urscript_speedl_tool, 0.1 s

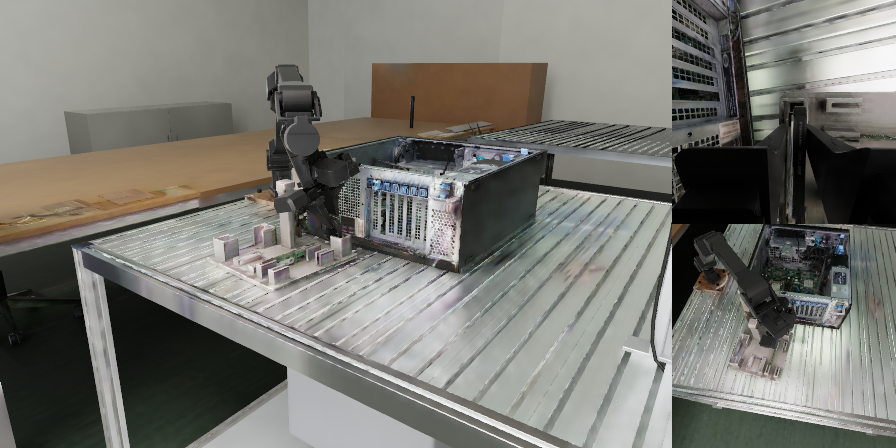R -8 292 943, 38 92 -4, -68 25 -69, 12. Camera 373, 0 30 95, 100 0 0

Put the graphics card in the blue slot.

speedl(in_tool([0.043, -0.029, -0.161, -0.04, 0.16, -0.02]), a=5)
rq_move(255)
